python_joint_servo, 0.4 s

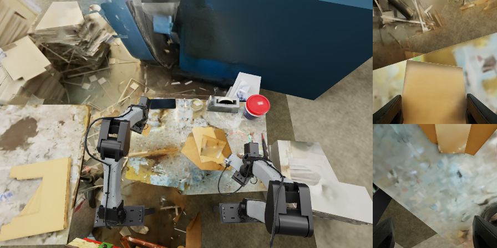R joints -7 84 25 -31 0 -57, 169 -290 112, 0 0 -100, 77 -64 0, 69. L joints -10 145 98 -40 -21 -80, 461 251 51, 10 34 -93, 94 -33 -2, 58. Camera 39 -18 1065, 39 -1 -92, -3 -100 0
right.servo_j([-0.119, 1.463, 0.432, -0.534, 0.002, -0.989])
right.gripper.move(0.069)
left.servo_j([-0.171, 2.531, 1.702, -0.692, -0.361, -1.392])
left.gripper.move(0.058)

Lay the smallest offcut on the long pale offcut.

left.servo_j([-0.174, 2.513, 1.710, -0.699, -0.361, -1.394])
left.gripper.move(0.017)
